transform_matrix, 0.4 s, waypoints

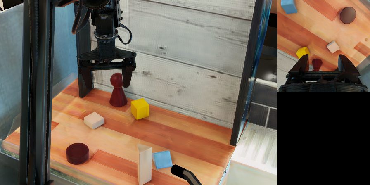R 363 169 113, 5 5 -100, -59 80 1, 56. Camera -142 -185 513, 71 41 -57, 50 -87 0
matrix: -0.803 -0.594 0.049 0.363 -0.592 0.804 0.046 0.169 -0.066 0.008 -0.998 0.113; gripper: 0.056

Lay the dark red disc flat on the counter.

matrix: -0.922 -0.387 0.000 0.265 -0.387 0.922 0.007 0.176 -0.003 0.006 -1.000 0.044
